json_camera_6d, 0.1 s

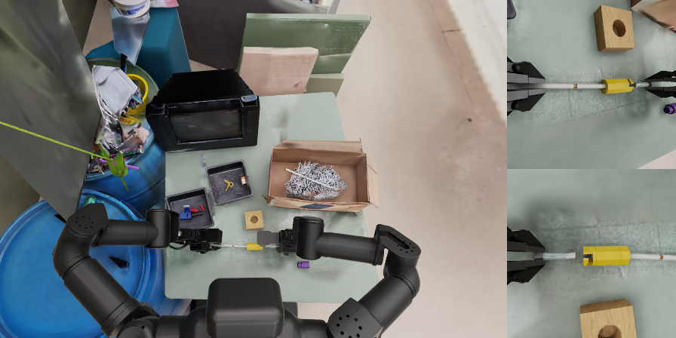R 104 301 1275, -21 38 90, 1 -92 39, 11. L -143 295 1274, 52 35 78, -4 92 -38, 7. Camera 1314, 2 -38 -92
{"right": {"position": [0.104, 0.301, 1.275], "rotation": [-0.978, -0.086, -0.189, 0.006, -0.921, 0.390], "gripper": 0.011}, "left": {"position": [-0.143, 0.295, 1.274], "rotation": [0.851, -0.169, -0.496, -0.041, 0.922, -0.384], "gripper": 0.007}}

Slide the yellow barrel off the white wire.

{"right": {"position": [0.107, 0.301, 1.274], "rotation": [-0.978, -0.084, -0.192, 0.003, -0.921, 0.389], "gripper": 0.000}, "left": {"position": [-0.143, 0.295, 1.274], "rotation": [0.851, -0.169, -0.496, -0.041, 0.922, -0.384], "gripper": 0.000}}
